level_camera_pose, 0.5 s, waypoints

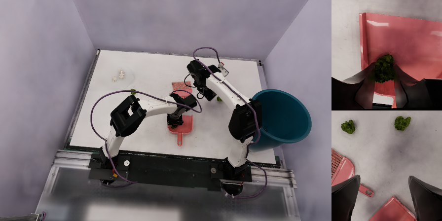R 230 806 530, 49 78 39, 60 3 -80, 76. L 54 928 389, -5 98 21, 100 4 7, 25. Camera 947, 1 89 46, 100 -1 0
R557701383549578539560503420076 L513732347495598521600504507025

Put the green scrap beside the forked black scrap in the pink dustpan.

R569709387563575523533500406077 L515730346498598521600500508023
